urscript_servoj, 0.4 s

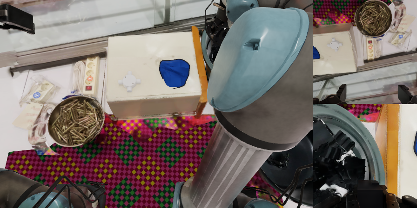R joints 79 -65 96 -121 -90 -15, 631 -233 278, 0 0 -100, -7 100 0, 40. L joints 71 -126 113 -103 -81 -16, 378 305 600, 46 1 -89, 0 100 1, 88. Camera 75 -11 949, 37 2 -93, 3 -100 -1
servoj([1.3847, -1.1357, 1.6699, -2.1070, -1.5690, -0.2591]) # right
rq_move(140) # right
servoj([1.2441, -2.1908, 1.9668, -1.8013, -1.4167, -0.2810]) # left
rq_move(0) # left

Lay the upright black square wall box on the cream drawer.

servoj([1.6383, -1.1016, 1.6480, -2.1183, -1.5700, -0.0055]) # right
rq_move(255) # right
